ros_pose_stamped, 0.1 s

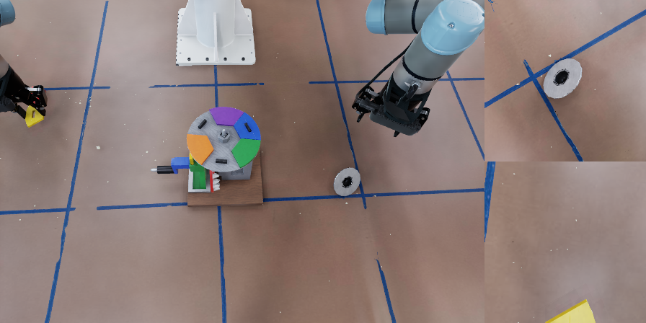R 326 -521 54, 0 0 -100, 11 -99 0, 47. L 492 376 178, -1 4 -100, -52 -85 -3, 88. Camera 863 -5 804, -43 7 -90, 7 100 4
right_pose: {position: {x: 0.3256, y: -0.5212, z: 0.0541}, orientation: {x: -0.998, y: -0.057, z: 0.001, w: 0.002}}
right_gripper: {position: 0.0474}
left_pose: {position: {x: 0.4918, y: 0.3760, z: 0.1784}, orientation: {x: -0.962, y: 0.270, z: 0.012, w: 0.019}}
left_gripper: {position: 0.0875}

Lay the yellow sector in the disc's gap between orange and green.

right_pose: {position: {x: 0.3901, y: -0.4450, z: 0.0577}, orientation: {x: -0.988, y: -0.156, z: 0.002, w: -0.003}}
right_gripper: {position: 0.0082}
left_pose: {position: {x: 0.4919, y: 0.3759, z: 0.1785}, orientation: {x: -0.963, y: 0.270, z: 0.013, w: 0.019}}
left_gripper: {position: 0.0874}
